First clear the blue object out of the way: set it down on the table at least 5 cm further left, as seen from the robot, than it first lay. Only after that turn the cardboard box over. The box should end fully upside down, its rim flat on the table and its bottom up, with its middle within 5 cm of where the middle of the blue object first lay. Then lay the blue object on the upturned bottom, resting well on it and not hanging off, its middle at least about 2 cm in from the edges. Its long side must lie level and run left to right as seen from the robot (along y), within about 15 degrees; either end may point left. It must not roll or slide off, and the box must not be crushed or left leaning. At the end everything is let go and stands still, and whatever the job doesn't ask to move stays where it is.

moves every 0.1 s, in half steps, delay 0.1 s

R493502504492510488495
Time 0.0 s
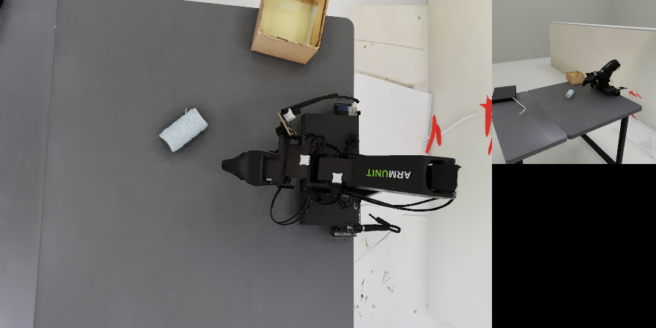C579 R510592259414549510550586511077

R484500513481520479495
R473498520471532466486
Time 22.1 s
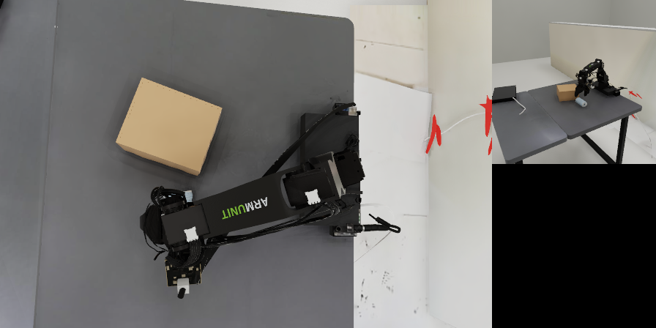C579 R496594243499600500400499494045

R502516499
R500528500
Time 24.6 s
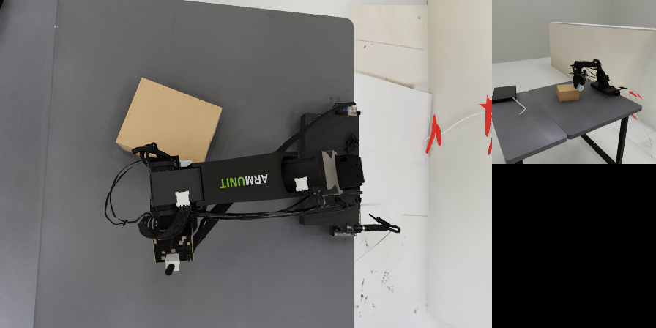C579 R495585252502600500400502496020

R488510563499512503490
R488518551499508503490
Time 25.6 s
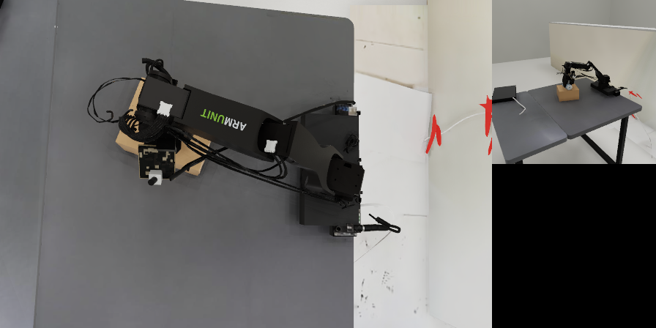C579 R491590268499600499400499501020

hold
hold
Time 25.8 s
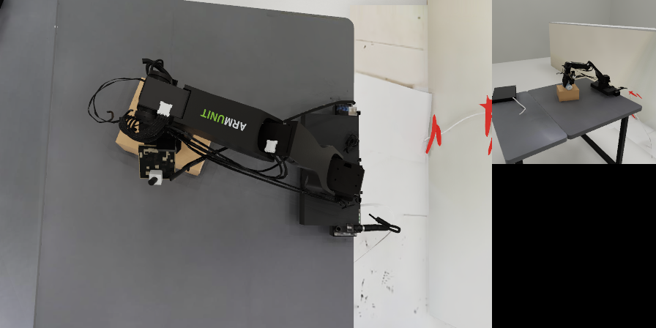C579 R491590268499600499400499501020

hold
hold
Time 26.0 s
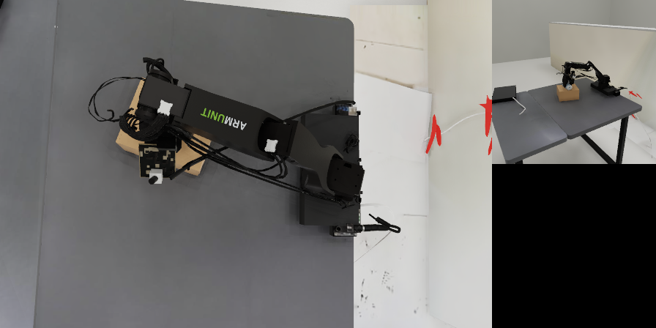C579 R491590268499600499400499501020

hold
R500500500500498500514
R500500500500498500509
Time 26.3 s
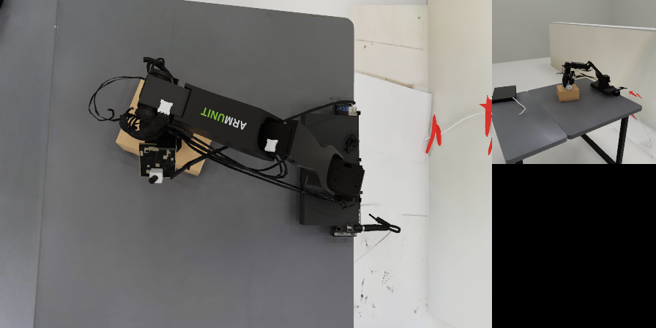C579 R491590268500600499400500502020

R500500500500500500508
hold
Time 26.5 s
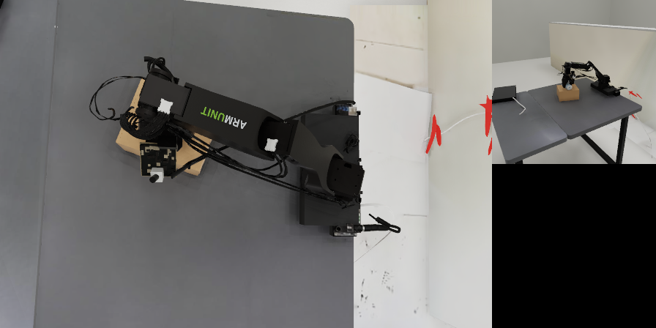C579 R491590268500600499400500501026

hold
hold
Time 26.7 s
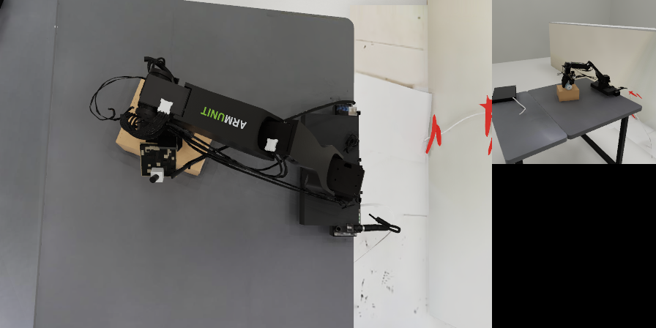C579 R491590268501600499400501501028

hold
R504496499500500500508
R512494500500502500508
R512478500501502502507
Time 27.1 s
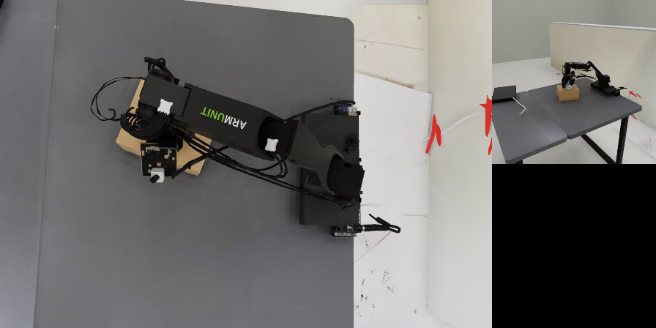C579 R492590268501600499400501501031

R507464500
R512448497504500514500
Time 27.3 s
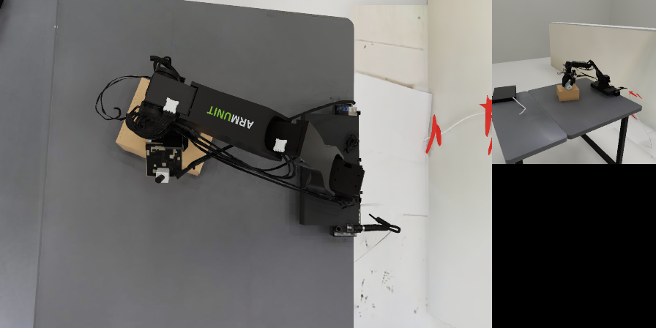C579 R493588268502600498400502502035

R518438495509500528500
R524458494507500522500
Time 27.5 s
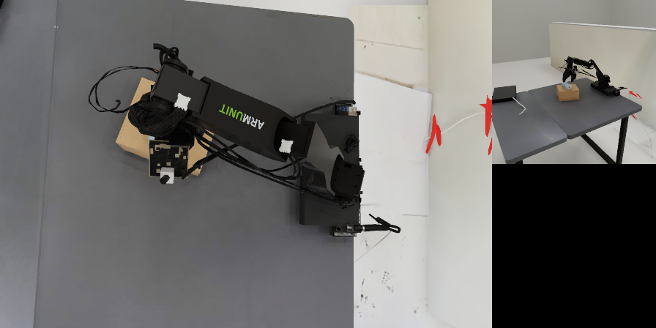C579 R494582268494600501400494502036

R520482494504500514500
R512496497
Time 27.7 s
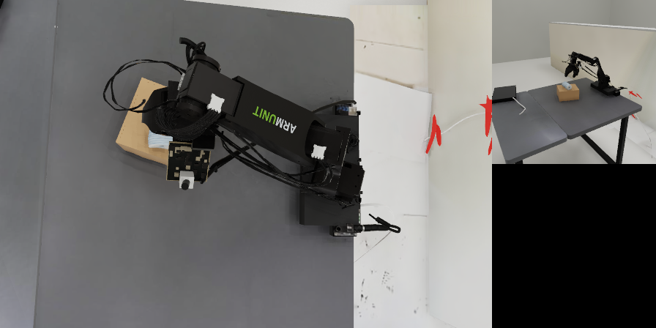C579 R496578267486599503401486502036

R504500499
hold
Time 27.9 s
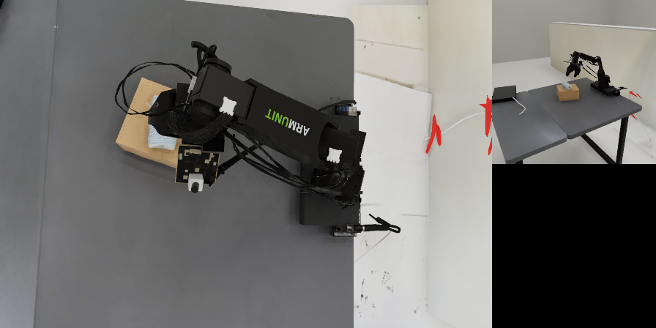C579 R497578267485599503401485502036

hold
hold
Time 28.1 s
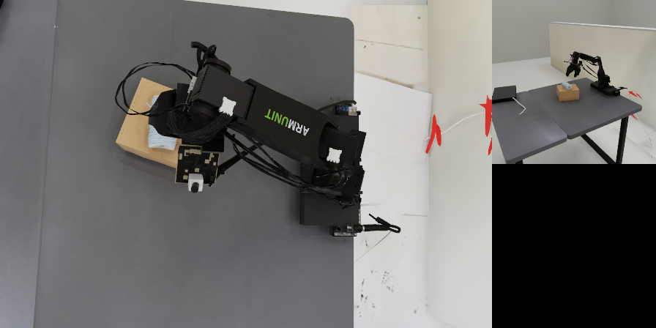C579 R497578267485599503401485502036

hold
hold
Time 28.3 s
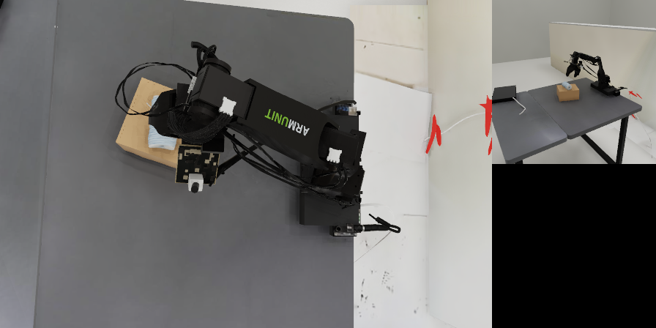C579 R497578267485599503401485502036

hold
hold
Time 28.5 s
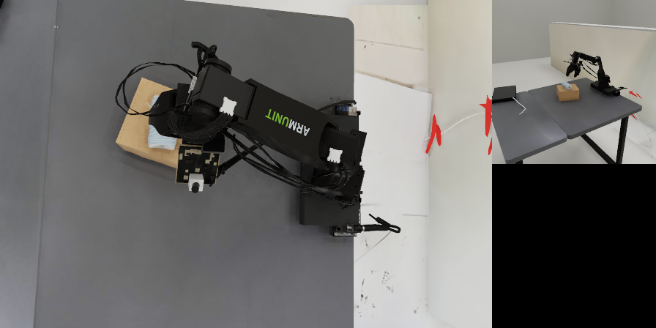C579 R497578267485599503401485502036

hold
hold
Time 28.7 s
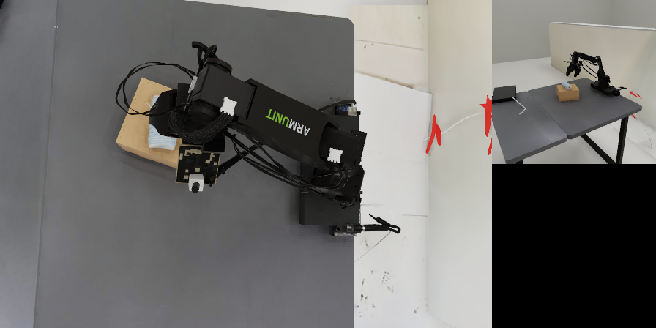C579 R498578267485599503401485502036

hold
hold
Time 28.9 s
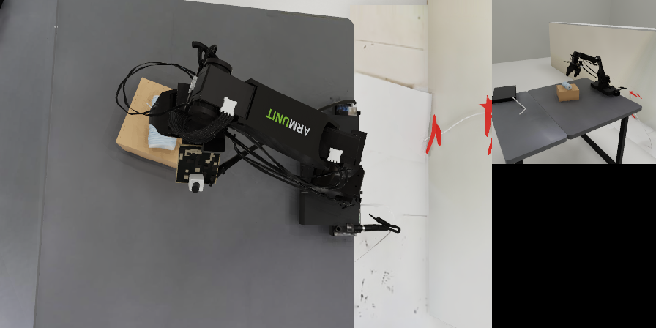C579 R498578267485599503401485502036

hold
hold
